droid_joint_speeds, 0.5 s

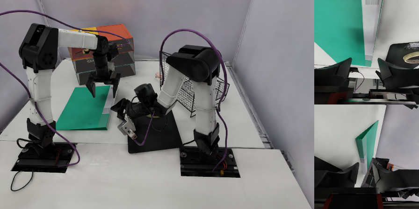R joints 56 101 28 43 -30 -106, 182 69 51, 0 90 -43, -1 43 90, 48. L joints -28 112 87 -66 -1 -30, 288 145 70, 0 3 -100, 5 -100 -3, 88. Camera -437 -137 637, 76 3 -65, 4 -100 0

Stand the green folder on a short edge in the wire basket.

[-0.01, 0.00, 0.00, 0.00, -0.01, 0.01, 0.49, 0.00, -0.01, -0.02, 0.00, 0.00, 0.01, 0.02]
